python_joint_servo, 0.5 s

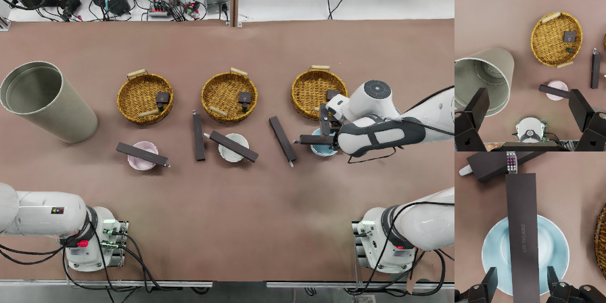R joints 23 -4 3 -163 2 160 -64, 325 -372 72, 1 1 -100, 100 -4 1, 61. L joints -1 -3 0 -90 -1 88 0, 536 525 501, 0 -2 -100, -2 -100 2, 87. Camera -93 26 1054, 35 1 -94, 0 -100 -1
right.servo_j([0.396, -0.065, 0.046, -2.852, 0.033, 2.798, -1.117])
right.gripper.move(0.061)
left.servo_j([-0.016, -0.054, -0.003, -1.578, -0.012, 1.532, -0.004])
left.gripper.move(0.087)

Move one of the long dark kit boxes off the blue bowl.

right.servo_j([0.394, -0.018, 0.049, -2.821, 0.016, 2.800, -1.101])
right.gripper.move(0.017)
left.gripper.move(0.088)
